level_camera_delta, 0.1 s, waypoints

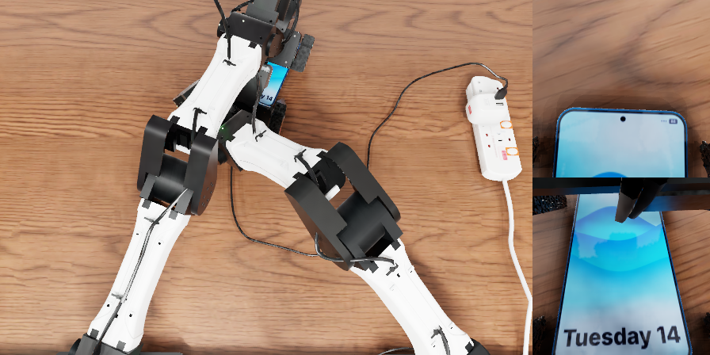R -18 875 480, 33 54 77, 92 -1 -39, 95. L 24 870 589, 21 83 51, 93 0 -38, 94. Camera 889, 0 94 34, 100 0 0

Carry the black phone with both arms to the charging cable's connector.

R494467501503498504501 L491428504504500497501
